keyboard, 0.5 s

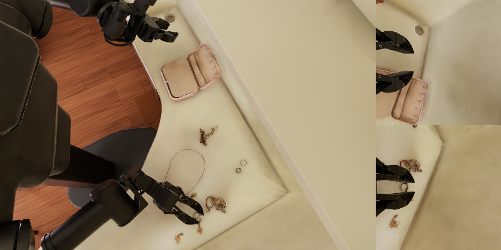R 31 831 -68, 72 51 -47, -54 -1 -84, 22. L -63 712 564, 56 70 44, 62 0 -78, 44. Camera 876, 0 96 28, 100 0 0

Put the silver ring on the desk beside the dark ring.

R> d69 r2 w97 q14 x22 L> x1
